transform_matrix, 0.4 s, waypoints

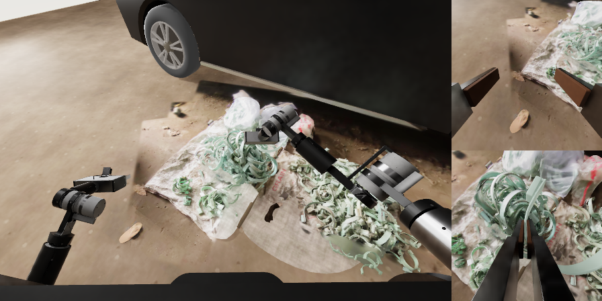R 815 -155 335, 57 -1 -82, -1 -100 0, 3. L 619 464 334, 72 0 -69, 1 -100 0, 74. Base. Camera 134 -1 1038, 67 0 -74, -1 -100 -1
right matrix: 0.819 -0.006 0.573 0.815 -0.003 -1.000 -0.006 -0.155 0.573 0.003 -0.819 0.335; gripper: 0.003
left matrix: 0.692 0.010 0.722 0.619 0.010 -1.000 0.004 0.464 0.722 0.004 -0.692 0.334; gripper: 0.074
base: 0.000 0.000 0.000

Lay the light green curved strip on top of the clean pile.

right gripper: 0.000
left matrix: 0.693 0.010 0.721 0.619 0.010 -1.000 0.005 0.464 0.721 0.004 -0.693 0.334
base: 0.020 -0.001 0.032
